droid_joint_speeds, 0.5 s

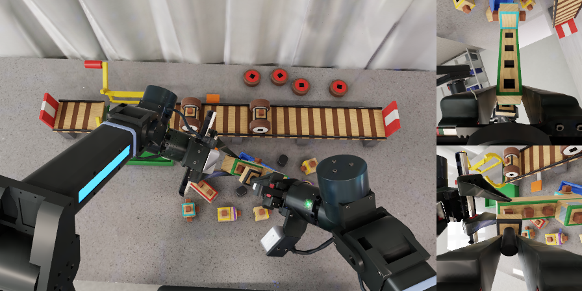R joints 21 69 40 -18 -25 -136, 277 -66 270, 42 61 -67, -4 -72 -69, 16. L joints -18 119 77 -40 68 103, 324 -21 230, -23 -90 -36, 87 -36 33, 31. Camera 150 3 845, 33 1 -94, -1 -100 -1

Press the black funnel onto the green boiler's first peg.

[0.07, 0.14, 0.03, 0.12, 0.04, 0.07, 1.00, -0.01, -0.01, -0.01, 0.02, 0.00, -0.01, 1.00]
